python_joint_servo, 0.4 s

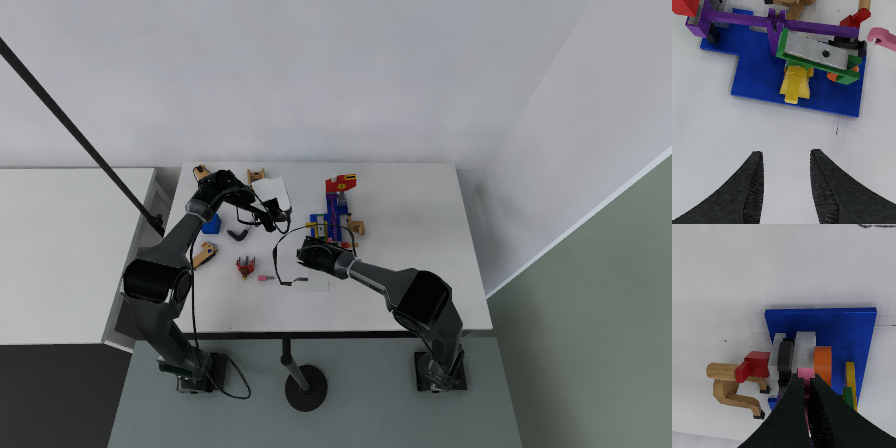R joints 57 109 -77 -27 60 -110, 287 -28 106, 40 -15 -90, 7 99 -13, 8. L joints -13 101 -82 -35 61 75, 374 104 173, 19 -49 -85, -95 -30 -3, 30. Camera -120 -36 980, 50 -1 -87, 0 -100 1
right.servo_j([0.986, 1.899, -1.352, -0.463, 1.043, -1.924])
right.gripper.move(0.008)
left.servo_j([-0.227, 1.764, -1.424, -0.610, 1.068, 1.306])
left.gripper.move(0.030)

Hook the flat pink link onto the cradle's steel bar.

right.servo_j([1.022, 1.909, -1.364, -0.511, 0.999, -1.962])
right.gripper.move(0.000)
